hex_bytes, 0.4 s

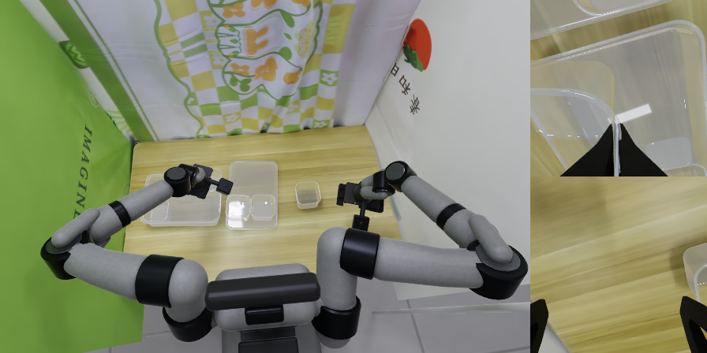R 274 962 327, 0 100 0, -98 0 20, 89. L -222 987 388, 0 100 -1, -26 -1 -97, 1. Camera 1126, -1 91 41, 100 2 0

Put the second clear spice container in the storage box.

80080080080080080001D73988F8178097F964EFFF
